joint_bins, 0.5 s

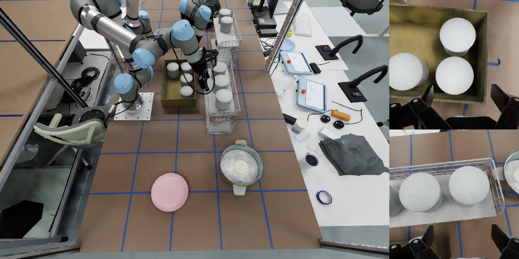R joints 56 -104 112 -118 -78 -27, 498 -484 337, 37 -3 -93, -8 -100 0, 87. L joints -118 -110 -90 -87 79 147, 387 -37 173, -35 -3 -93, -11 99 1, 87. Camera 427 -1134 1008, 0 49 -87, 100 -1 -1

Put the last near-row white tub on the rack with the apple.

128 128 128 128 128 128 255 119 128 122 130 130 138 255
